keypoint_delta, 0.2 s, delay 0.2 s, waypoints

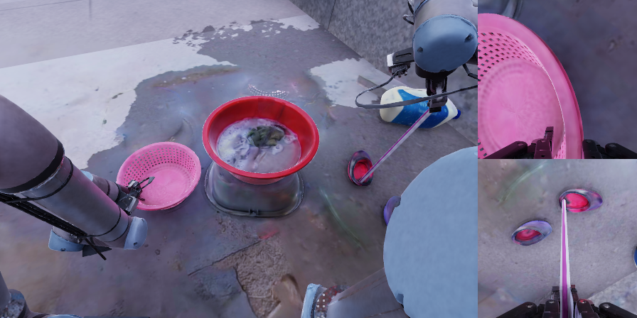R 479 404 490, 48 88 -2, 27 -12 96, 13. L -364 800 438, 15 93 33, -39 37 -85, 27. Camera 883, 0 78 62, 100 1 0

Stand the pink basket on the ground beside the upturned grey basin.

R481498418505498516495502491 L496481492494506486509492517
